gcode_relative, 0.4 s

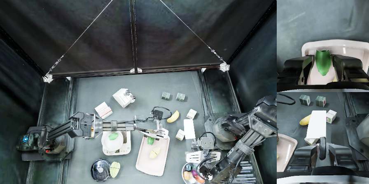R -69 -272 114, 72 -1 -70, -2 -100 -2, 14. L -3 -63 22, -1 2 -100, -33 -94 -1, 32. Camera -175 1 1009, 42 -1 -91, -6 -100 -2

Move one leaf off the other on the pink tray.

T1 G91 G1 X0.0 Y0.0 Z0.0 A0.0 B0.0 C0.0 S0.0
T2 G91 G1 X0.0 Y0.0 Z2.2 A-0.1 B0.0 C0.0 S29.2
